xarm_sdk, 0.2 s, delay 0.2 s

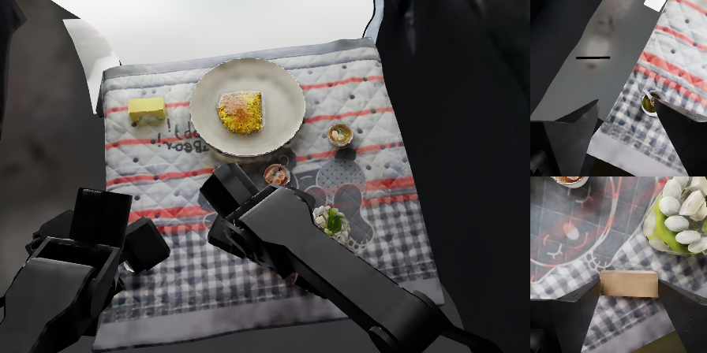R 363 -44 25, 17 -10 -98, -53 -85 0, 61. L 356 208 74, 37 21 -91, 49 -87 0, 65. Camera 153 0 766, 42 -5 -91, -10 -100 0
right.set_servo_cartesian([363.1, -44.4, 25.2, -180.0, -11.4, -31.8])
right.set_gripper_position(603)
left.set_servo_cartesian([355.6, 208.0, 73.8, -180.0, -25.1, 29.4])
left.set_gripper_position(646)

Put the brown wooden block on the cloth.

right.set_servo_cartesian([363.1, -44.4, 24.8, -180.0, -11.4, -31.8])
right.set_gripper_position(820)
left.set_gripper_position(650)
